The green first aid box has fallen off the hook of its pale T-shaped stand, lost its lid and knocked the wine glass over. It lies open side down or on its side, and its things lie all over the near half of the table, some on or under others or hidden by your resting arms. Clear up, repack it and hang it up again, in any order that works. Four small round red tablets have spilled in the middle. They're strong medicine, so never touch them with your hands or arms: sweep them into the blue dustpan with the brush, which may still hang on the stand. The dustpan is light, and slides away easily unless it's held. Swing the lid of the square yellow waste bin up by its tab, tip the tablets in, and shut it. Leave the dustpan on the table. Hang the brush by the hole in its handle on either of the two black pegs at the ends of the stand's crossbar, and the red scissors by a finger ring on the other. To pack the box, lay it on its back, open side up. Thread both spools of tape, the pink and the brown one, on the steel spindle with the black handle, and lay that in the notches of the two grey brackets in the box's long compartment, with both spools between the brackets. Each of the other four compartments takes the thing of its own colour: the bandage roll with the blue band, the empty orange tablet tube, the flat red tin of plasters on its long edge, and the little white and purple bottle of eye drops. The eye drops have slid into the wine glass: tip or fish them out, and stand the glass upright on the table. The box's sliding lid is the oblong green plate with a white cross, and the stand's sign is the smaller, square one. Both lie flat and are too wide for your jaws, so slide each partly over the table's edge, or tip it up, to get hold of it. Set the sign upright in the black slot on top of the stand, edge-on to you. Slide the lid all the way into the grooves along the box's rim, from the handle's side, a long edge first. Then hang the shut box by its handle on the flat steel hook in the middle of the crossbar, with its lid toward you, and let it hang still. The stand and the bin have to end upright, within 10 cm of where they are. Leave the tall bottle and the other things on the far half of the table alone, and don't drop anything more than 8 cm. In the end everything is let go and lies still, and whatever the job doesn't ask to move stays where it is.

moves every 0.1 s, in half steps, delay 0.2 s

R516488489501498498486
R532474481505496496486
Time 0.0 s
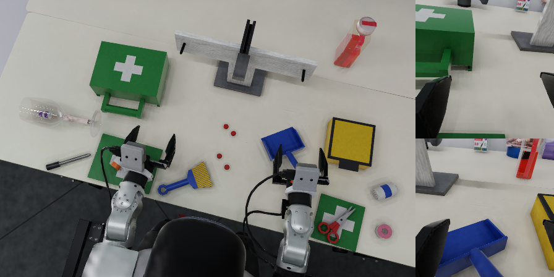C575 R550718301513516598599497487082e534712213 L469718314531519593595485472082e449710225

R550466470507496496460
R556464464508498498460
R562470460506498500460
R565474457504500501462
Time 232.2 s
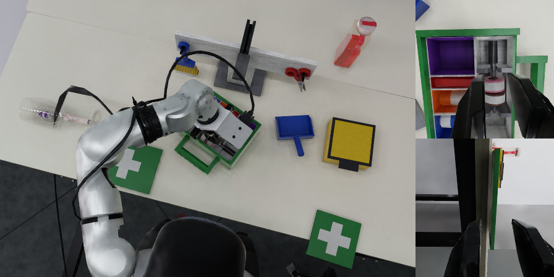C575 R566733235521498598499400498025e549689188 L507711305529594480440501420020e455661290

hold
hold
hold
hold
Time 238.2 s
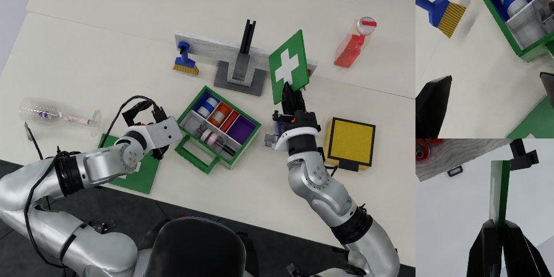C575 R534669322493514599407463499004e567676246 L473709317533570563538551423081e422662270

R475460559503526466496
R469460559503526466496
R462464550504522470496
R460466542503518474496
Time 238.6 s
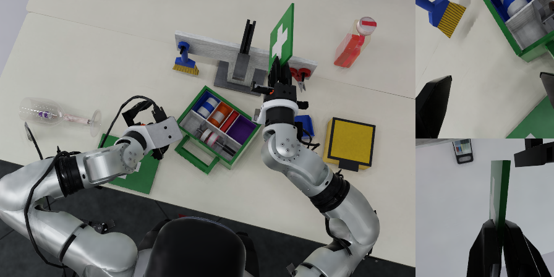C575 R529665333510516598402483513004e558672260 L473709317533570563538551423081e422662270

R461468530505514480496
R459466524506510484496
R461466517507506488496
R461466515507504490496
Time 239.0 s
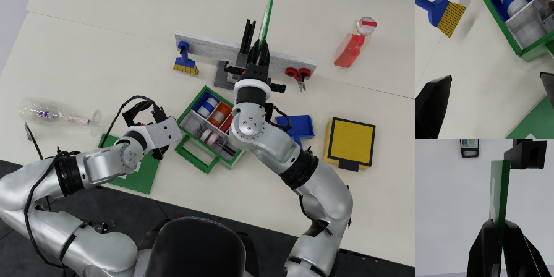C575 R520664339521516596402497522004e546669268 L473709317533570563538551423081e422662270

R474466509507502494496
R479466506508498498496
R484466500508494500496
R484466500508494500496
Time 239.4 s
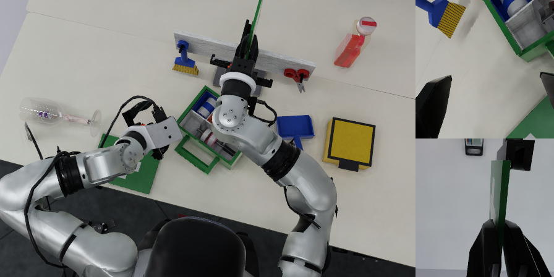C575 R518664341526516595404501526004e542667270 L473709317533570563538551423081e422662270

R484466500508494500496
R484466500509494502496
R485472500509494502496
R489480499507494502496
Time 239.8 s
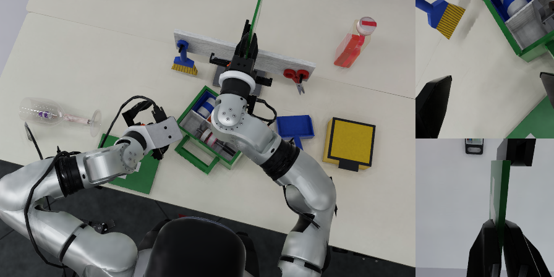C575 R518663341526514595403502526004e541667270 L473709317533570563538551423081e422662270

R489484499504496501496
R506498500
R510502499
R508504500
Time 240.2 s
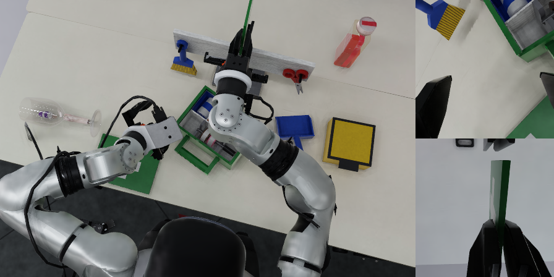C575 R515660341522512597402500522004e541666271 L473709317533570563538551423081e422662270

R506502500
R504502501
hold
hold
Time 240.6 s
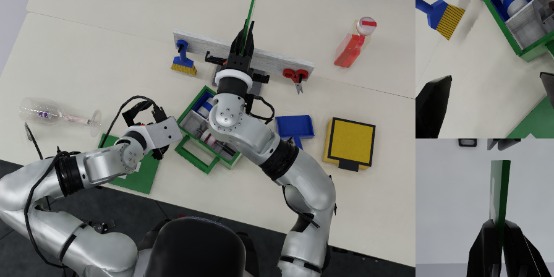C575 R516660341523512597403500523004e541666271 L473709317533570563538551423081e422662270

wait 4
R496506499
R493512498498502501496
R491510498
R491510498
R496512499
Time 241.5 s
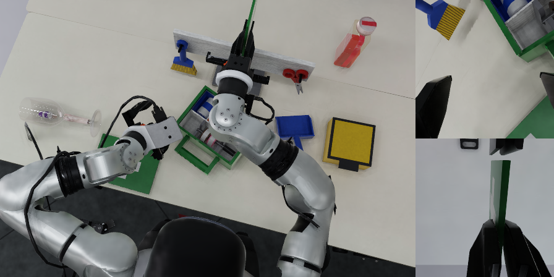C575 R515661341524513596403500524004e540666271 L473709317533570563538551423081e422662270

R496512499
R494510500e500494500
R494514500e502494499
R496520499
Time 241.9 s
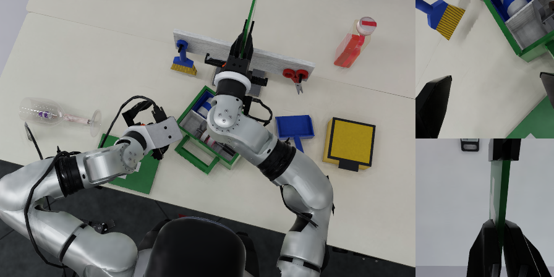C575 R515663341525512596403500525004e540667271 L473709317533570563538551423081e422662270

R496522499
R498524499
R498516499
R498506499
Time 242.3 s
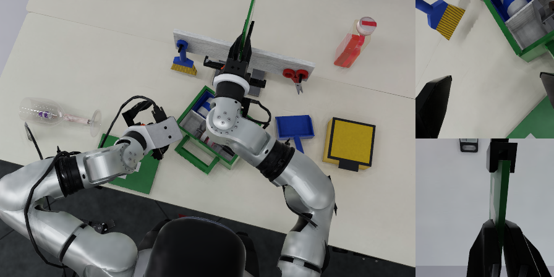C575 R515666341524513596403500524004e541667270 L473709317533570563538551423081e422662270

R498504499
R498504501
R498504499
R498504499
R498504499
R498504501
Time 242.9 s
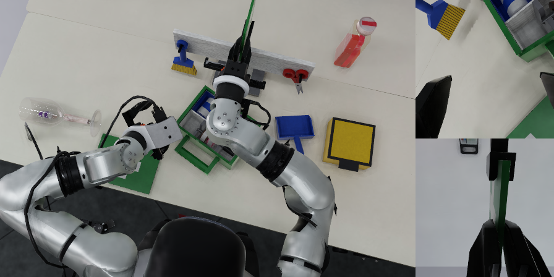C575 R515666341524512596403500524004e541668270 L473709317533570563538551423081e422662270

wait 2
R498502501498500501514
R500502500498500501512
R500502500498500501509
hold
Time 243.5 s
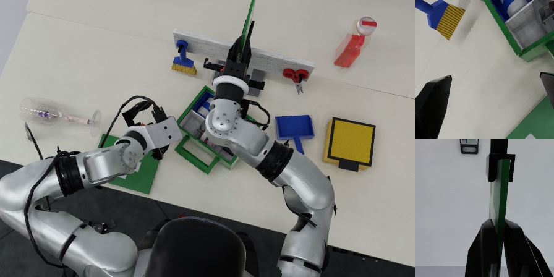C575 R515667341524513596403501525014e541668270 L473709317533570563538551423081e422662270

hold
hold
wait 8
R492496473 L481504516492482494476
R485494448 L461508532485462490476
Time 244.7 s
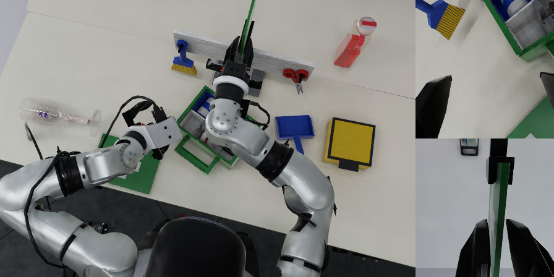C575 R515667341524513596403500525014e541668270 L473709317533570563538551423081e422662270

R481494439500486500500 L444512545478444481460
R481498445498472501500 L441512548479438477472
R484498457500460500500 L441508548480436472484
R477498463500454500500 L444506545481436470500
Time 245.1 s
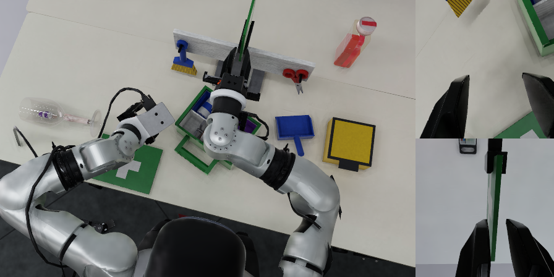C575 R514665331516513598401501516014e547668268 L463711324520575563565538434033e423662271

R481500476500468500500 L443504541481436468500
R484500488498482501500 L442504537482436466500
R489504497499494502500 L443504533486438464500
R500504500 L444502530487438462500
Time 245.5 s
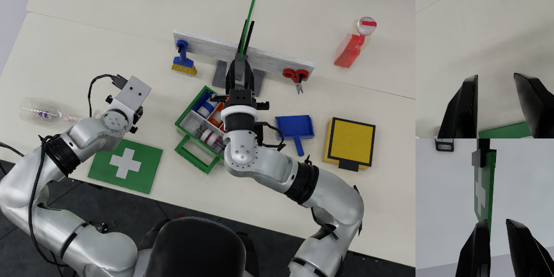C575 R511665328500513599400501500014e553668265 L454713330510579560588522457032e423664271

L447500527489440460500
L449498525488440458500
L448488523492440457500
L447470525496440457500
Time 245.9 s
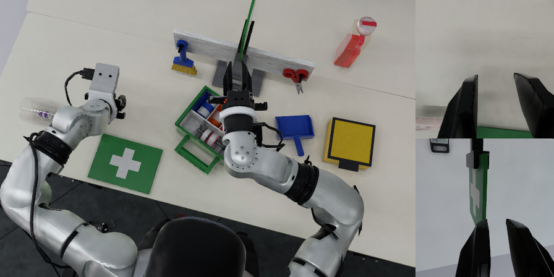C575 R511665328499513599400500499014e553668265 L443718333504584554600500491032e423668271

L442472516496440457500
L442480508494442456500
L441486498490442457500
L446488492490444455500
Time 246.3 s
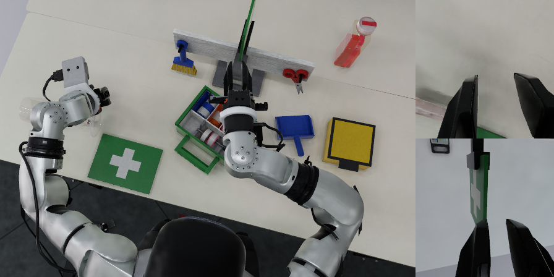C575 R511665328499513599400500499014e553668265 L433716335505585552593478529032e426678272

L450490483489448453500
L450490477489448453500
L454502469489450453500
L459512466489452453500
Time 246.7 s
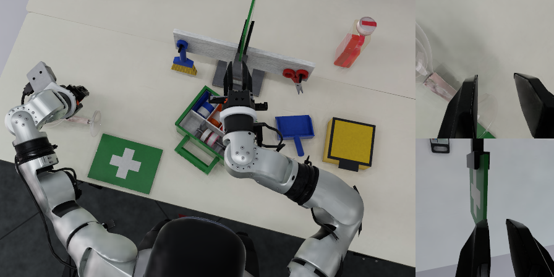C575 R511665328499513599400500499014e553669265 L422716332509588546569461561032e427682273

L462522467493454458500
L469528471494456464500
L473526478496460472500
L477522484498464478500
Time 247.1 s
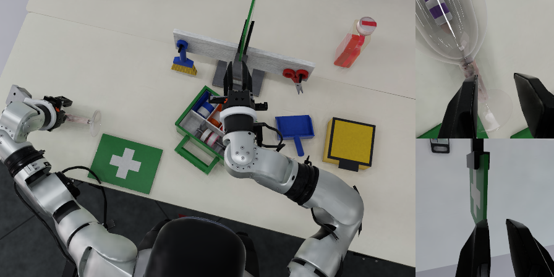C575 R511665328499513599400500499014e553669265 L416721325519588543537453580032e427684271

L484508494501478489500
L494500500503492497500
L497492505
L499494504
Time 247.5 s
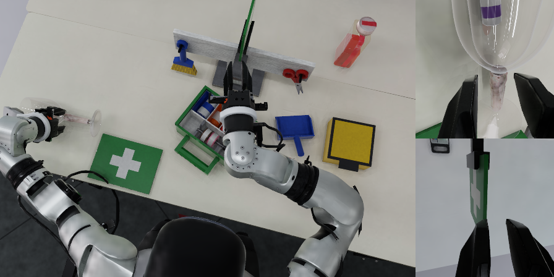C575 R511665328499513599400500499014e553669265 L413725323520587545517451586032e427687269

L501494504
L501494504
L499492504
L501496502
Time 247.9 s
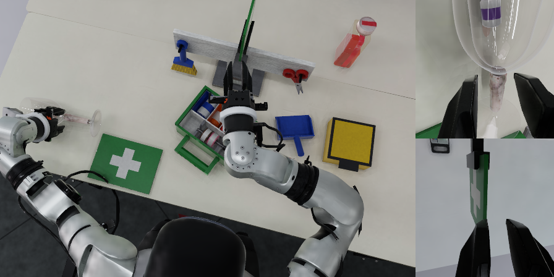C575 R511665328499513599400500499014e553669265 L413724323520587546518451585032e427687268

hold
hold
hold
hold
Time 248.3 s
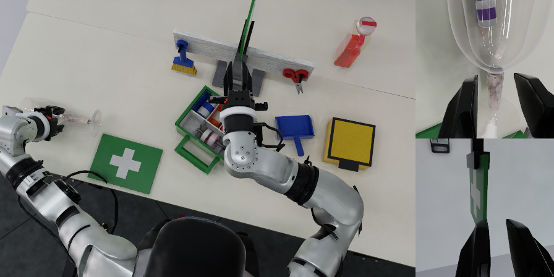C575 R511665328499513599400500499014e553669265 L413724323520587546519451585032e427687269

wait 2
L502510506
L503516510499498498500
L502522508
L504522505
L502520506
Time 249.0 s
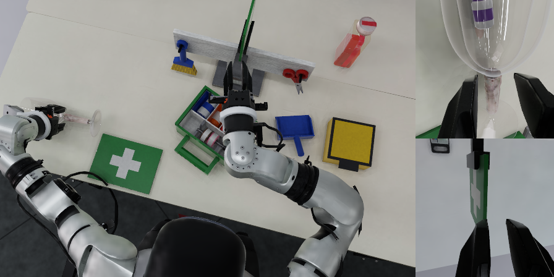C575 R511665328499513599400500499014e553669265 L413726324521586547518450584032e426686269

L501514504
L501514504e510498512
L504516505e510498512
L505518503
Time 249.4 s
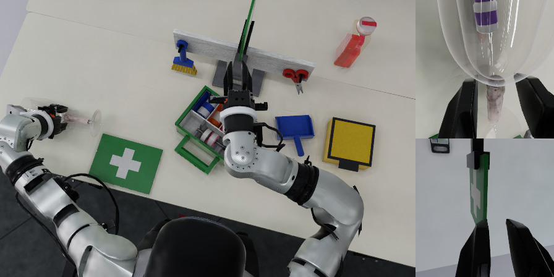C575 R511665328499513599400500499014e553669265 L413727326520586547518450585032e426685270

L501516498496498501468
L502506499498498501468
L499506498496498501482
L501506498498500501487
